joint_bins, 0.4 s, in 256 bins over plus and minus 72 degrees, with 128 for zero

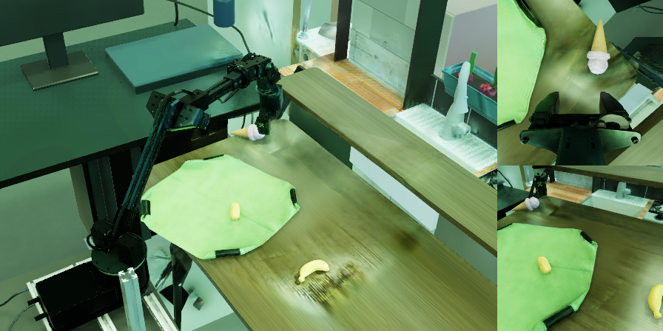R joints 23 42 -37 0 75 69, 441 188 91, 17 6 -98, 72 67 17, 56. Camera -239 -826 918, 41 67 -62, 85 -53 0

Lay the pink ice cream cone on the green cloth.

136 138 114 128 130 144 255
